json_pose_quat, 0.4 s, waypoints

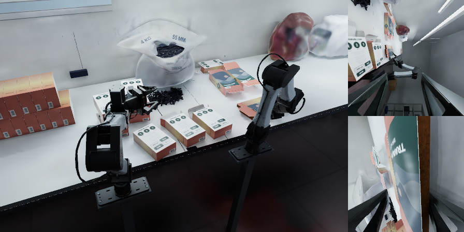R 218 -586 41, 81 -14 -56, -56 8 -83, 75. L 222 91 273, 29 -96 -2, 3 -1 100, 69. Camera -650 365 819, 75 -31 -58, -38 -92 0
{"right": {"position": [0.218, -0.586, 0.041], "rotation": [0.299, -0.576, 0.671, -0.360], "gripper": 0.075}, "left": {"position": [0.222, 0.091, 0.273], "rotation": [0.695, 0.704, 0.114, 0.095], "gripper": 0.069}}

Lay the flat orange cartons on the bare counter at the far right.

{"right": {"position": [0.176, -0.597, 0.070], "rotation": [0.247, -0.606, 0.670, -0.350], "gripper": 0.080}, "left": {"position": [0.223, 0.091, 0.273], "rotation": [0.695, 0.704, 0.115, 0.094], "gripper": 0.068}}
